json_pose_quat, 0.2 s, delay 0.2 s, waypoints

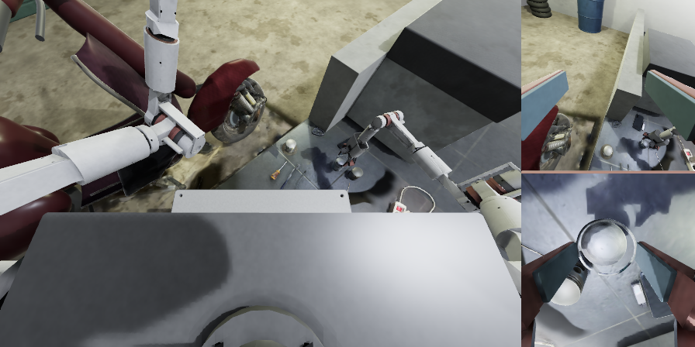R 541 -439 86, 0 0 -100, 99 14 0, 61. L 721 -57 766, 70 -57 -44, -55 -81 18, 78. Base. Camera 117 1 947, 37 0 -93, 0 -100 0
{"right": {"position": [0.541, -0.439, 0.086], "rotation": [0.002, -0.655, -0.756, -0.001], "gripper": 0.061}, "left": {"position": [0.721, -0.057, 0.766], "rotation": [0.227, 0.824, -0.202, 0.478], "gripper": 0.078}, "base": [0.000, 0.000, 0.000]}

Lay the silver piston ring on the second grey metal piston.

{"right": {"position": [0.540, -0.440, 0.079], "rotation": [0.000, -0.655, -0.756, 0.003], "gripper": 0.050}, "left": {"position": [0.722, -0.057, 0.765], "rotation": [0.227, 0.823, -0.204, 0.479]}, "base": [0.000, 0.000, -0.001]}
